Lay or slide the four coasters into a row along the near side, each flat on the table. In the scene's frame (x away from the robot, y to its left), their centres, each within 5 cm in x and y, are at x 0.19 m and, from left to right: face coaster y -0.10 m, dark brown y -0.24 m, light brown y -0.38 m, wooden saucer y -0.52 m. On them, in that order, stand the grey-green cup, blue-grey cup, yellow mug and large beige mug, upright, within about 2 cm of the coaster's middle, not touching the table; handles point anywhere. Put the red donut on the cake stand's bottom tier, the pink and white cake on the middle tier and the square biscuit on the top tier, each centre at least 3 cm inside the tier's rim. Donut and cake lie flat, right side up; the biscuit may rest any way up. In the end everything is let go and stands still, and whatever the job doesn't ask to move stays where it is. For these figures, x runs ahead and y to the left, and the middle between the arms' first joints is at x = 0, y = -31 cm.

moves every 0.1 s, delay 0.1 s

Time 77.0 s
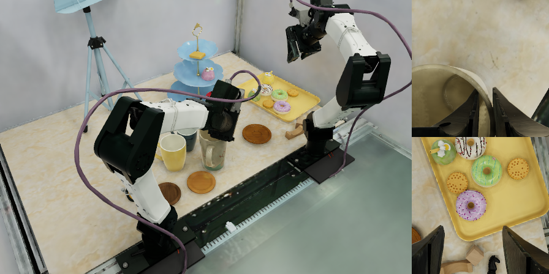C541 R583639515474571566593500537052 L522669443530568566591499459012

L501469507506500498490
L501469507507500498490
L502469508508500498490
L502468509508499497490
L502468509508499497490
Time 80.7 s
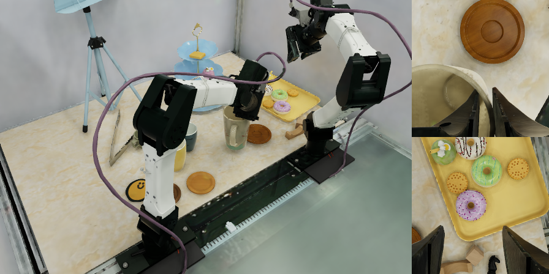C541 R583639515474571566593500537052 L542663462531566568591501457011

L529490528500497499490
L529491527
L528492526
L525494523
L521495520498497500490
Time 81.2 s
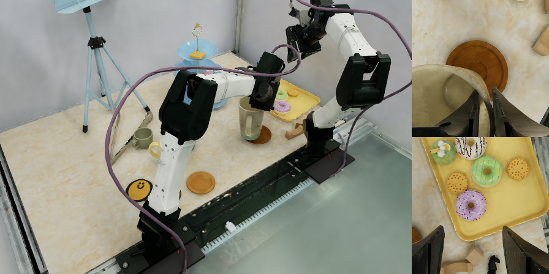C541 R583639515474571566593500537052 L556663474532565569591501458011

L513495513498497500490
L508498509498497500490
L504500505
L502499503
L501500502
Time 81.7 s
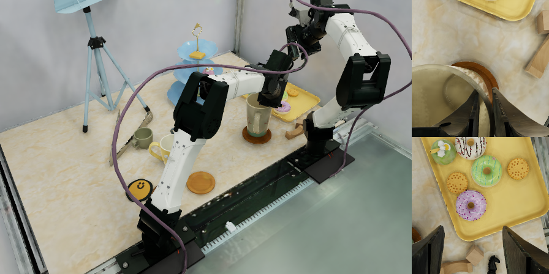C541 R583639515474571566593500537052 L562665480531566569591501458011

L500498501
L500499500
L500501500
L500504500
L500507500
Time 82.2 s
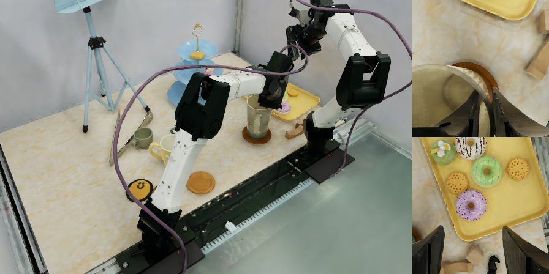C541 R583639515474571566593500537052 L562667480531566569591501458011

L499507499
L498507498
L497507497
L497508497
L497508496
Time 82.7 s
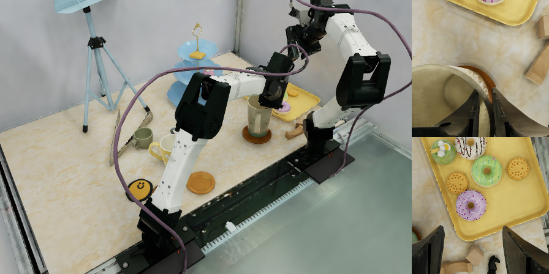C541 R583639515474571566593500537052 L563666481531564570591501459011

L497508496
L497508496497499500490
L497508495496500500490
L497508495496500500490
L497508495496500500490
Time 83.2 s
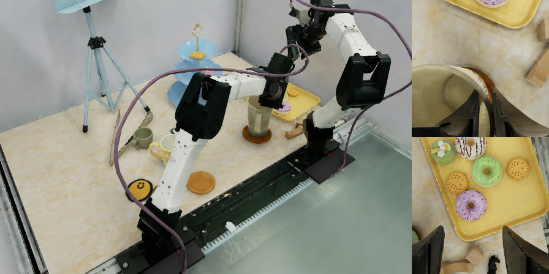C541 R583639515474571566593500537052 L563666482530563571592501460011

L497508495496500500490
L497508495496501501490
L497508495496501501490
L498507495496501501490
L499507495497501501525
L499507494497501501525
